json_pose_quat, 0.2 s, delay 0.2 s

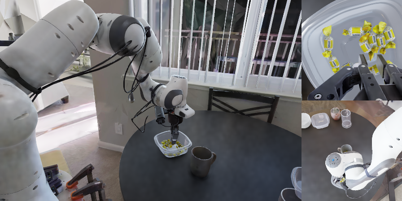R 646 154 44, -2 0 -100, 56 83 -1, 23. Camera 55 -484 660, 52 75 -42, 83 -56 2
{"arm": {"position": [0.646, 0.154, 0.044], "rotation": [0.007, -0.292, -0.956, 0.004], "gripper": 0.023}}

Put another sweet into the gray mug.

{"arm": {"position": [0.650, 0.154, 0.025], "rotation": [0.002, -0.293, -0.956, 0.006]}}
